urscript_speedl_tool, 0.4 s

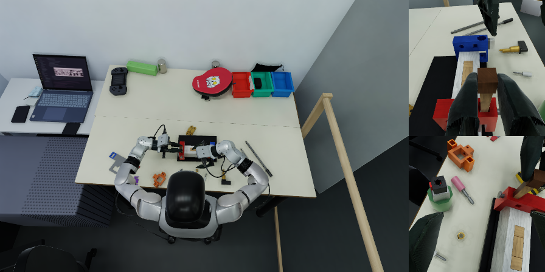R -16 974 412, -77 64 -3, -22 -22 95, 81. L -92 982 465, 96 27 1, 0 5 -100, 16. Camera 1126, 2 88 48, 100 -2 0

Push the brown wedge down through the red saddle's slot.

speedl(in_tool([0.000, 0.000, 0.000, 0.00, 0.00, 0.00]), a=5) # right
rq_move(0) # right
speedl(in_tool([-0.021, 0.001, 0.005, 0.01, 0.01, 0.01]), a=5) # left
rq_move(255) # left
